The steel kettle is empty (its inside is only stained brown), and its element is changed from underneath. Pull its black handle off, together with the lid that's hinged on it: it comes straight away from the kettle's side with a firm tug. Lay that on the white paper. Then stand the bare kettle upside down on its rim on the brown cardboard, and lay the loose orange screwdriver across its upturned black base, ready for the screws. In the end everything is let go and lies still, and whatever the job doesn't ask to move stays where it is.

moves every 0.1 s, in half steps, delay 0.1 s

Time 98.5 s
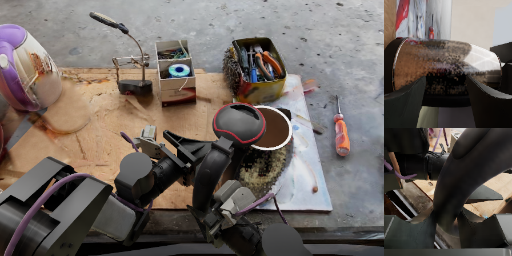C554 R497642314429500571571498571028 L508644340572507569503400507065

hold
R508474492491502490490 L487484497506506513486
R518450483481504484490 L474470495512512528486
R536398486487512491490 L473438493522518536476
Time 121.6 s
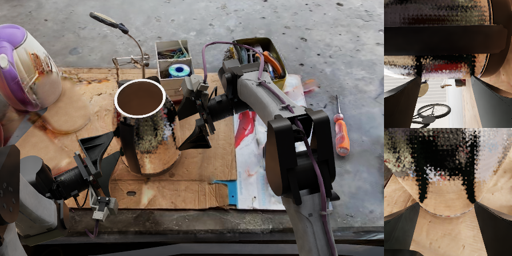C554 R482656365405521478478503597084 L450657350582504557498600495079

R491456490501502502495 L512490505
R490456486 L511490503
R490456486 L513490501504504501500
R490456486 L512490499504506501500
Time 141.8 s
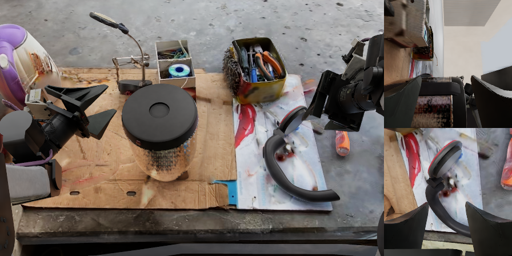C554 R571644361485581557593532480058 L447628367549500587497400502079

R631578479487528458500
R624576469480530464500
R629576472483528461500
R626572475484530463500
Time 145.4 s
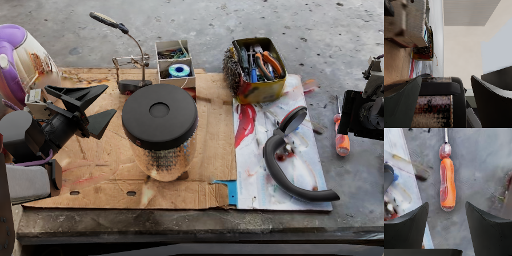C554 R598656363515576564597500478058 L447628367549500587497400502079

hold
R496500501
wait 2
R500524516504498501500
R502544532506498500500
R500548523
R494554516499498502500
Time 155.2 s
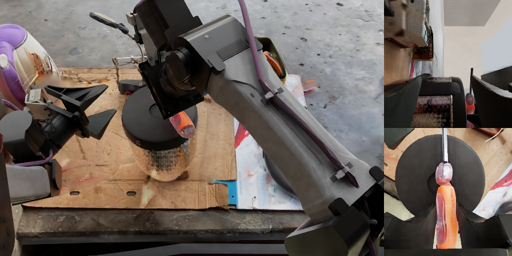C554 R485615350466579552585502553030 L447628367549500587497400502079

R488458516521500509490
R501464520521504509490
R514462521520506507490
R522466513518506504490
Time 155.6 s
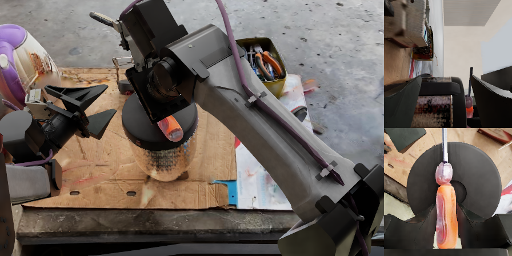C554 R480617350463577551583503556030 L447628367549500587497400502079

R522472513518506504490
R522478513515506502490
R522480513513506501490
R522484513512506499490
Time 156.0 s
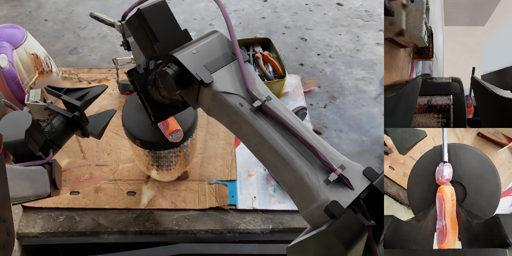C554 R480617350461575553583503556030 L447628367549500587497400502079

R522490513512506499490
R522496513510506499490
R522502513510506497490
R522502513507506496490
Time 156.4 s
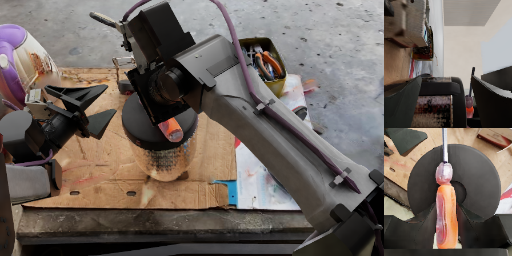C554 R480617350460573555583503556030 L447628367549500587497400502079

R522502513507506494490
R522502513507506494490
R522502513507506494490
R522502513507506494490
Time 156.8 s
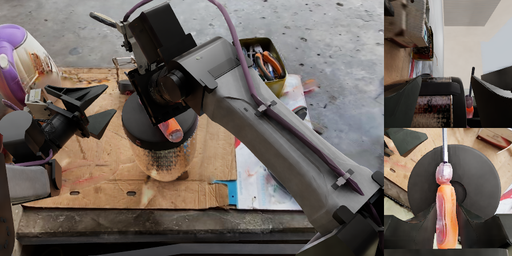C554 R480617350460573555583503556030 L447628367549500587497400502079

R522502513505506495490
R522502513505506495490
R522502513507506494490
R522502513507506494490
R522502513505506495490
R522502513505506495490
R522502513505506495490
R522502513505506495490
R517502510505506495537
R512500507505506495537
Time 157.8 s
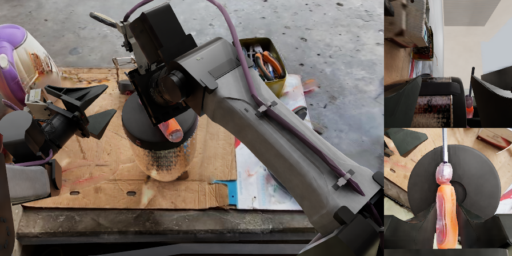C554 R480617350459573555583504556032 L447628367549500587497400502079

R513500509505506495531
R523502517506510490500
R528500519506512492500
R528496519506512492500
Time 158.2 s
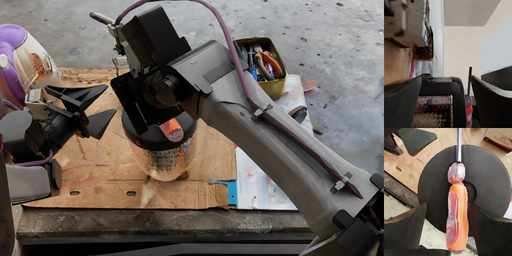C554 R477617347457572554581505558066 L447628367549500587497400502079

R534478512506512492500
R542460503506512492500
R545440496507512494500
R542424495512510497500
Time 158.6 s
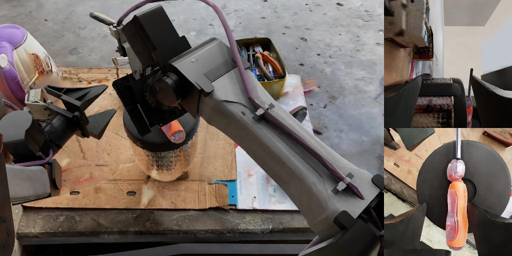C554 R479617345460576552582504558066 L447628367549500587497400502079

R542408493517510502500
R545396484520508505500
R554394469522508506500
R556386460525508510500
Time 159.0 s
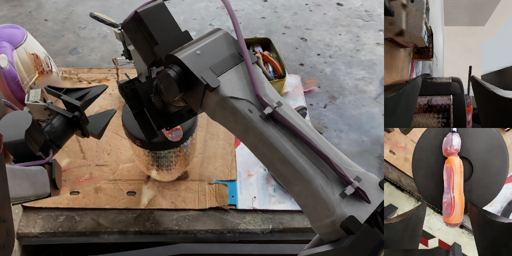C554 R484615340465581547583503556066 L447628367549500587497400502079

R557386458528508511500
R554404463525508508500
R550426470520508505500
R544440478518508504500
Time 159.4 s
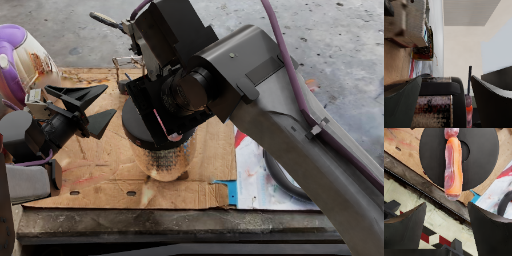C554 R489606333462577551583503556066 L447628367549500587497400502079

R541442483518506504500
R540438485520506505500
R538436486520506505500
R538436486520506505500
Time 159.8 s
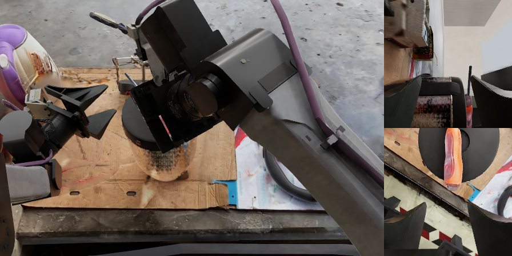C554 R490605330463578550583503556066 L447628367549500587497400502079

R538438488520506505500
R538440488520508505500
R535442493520508505500
R530444496518508506500
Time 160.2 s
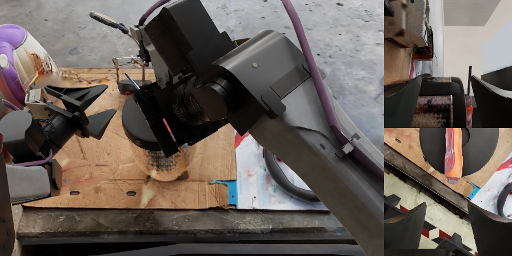C554 R492604328463578551583503556066 L447628367549500587497400502079

R529446501518506506500
R530446502520506505500
R528446503520506505500
R528446503520506505500
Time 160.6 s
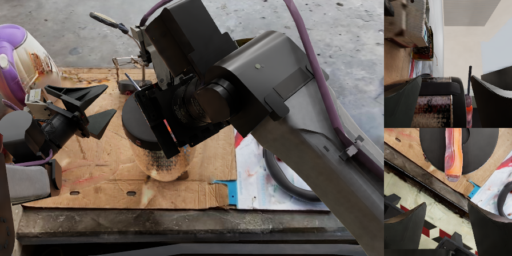C554 R492603327463578551583503556066 L447628367549500587497400502079

R524452504518506506500
R518464506514504505500
R508480508509502502500
R502494506
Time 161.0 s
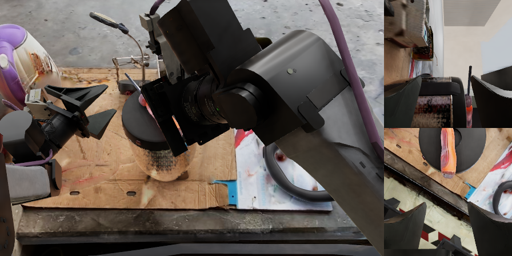C554 R495597326462573557584501554066 L447628367549500587497400502079

R498498507
R497498505
hold
hold
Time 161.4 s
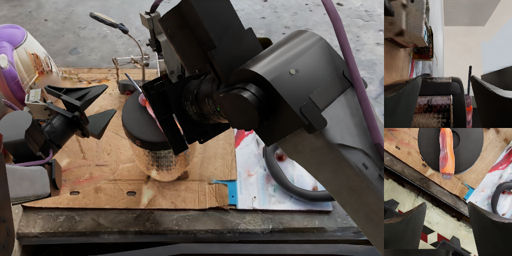C554 R495597327463572558584500554066 L447628367549500587497400502079

hold
hold
hold
hold
hold
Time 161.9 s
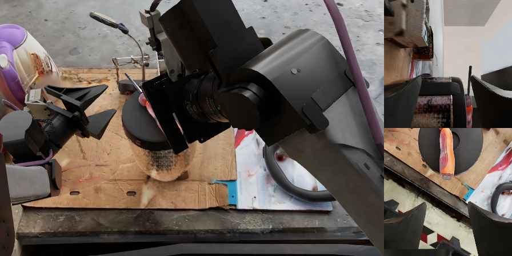C554 R495596327462572558584500554066 L447628367549500587497400502079

R498504501
R498504501
R498504501
R500504500
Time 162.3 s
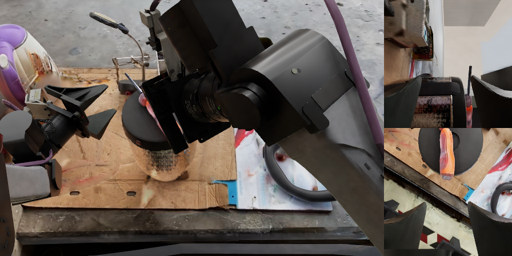C554 R495596327462572558584500554066 L447628367549500587497400502079

hold
hold
hold
hold
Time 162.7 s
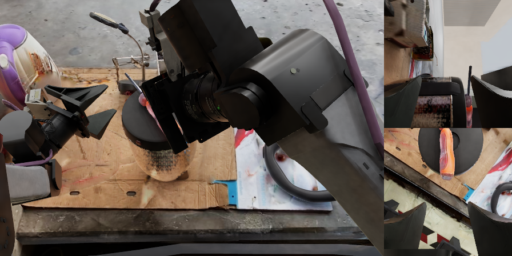C554 R495596327462572558584500554066 L447628367549500587497400502079

done
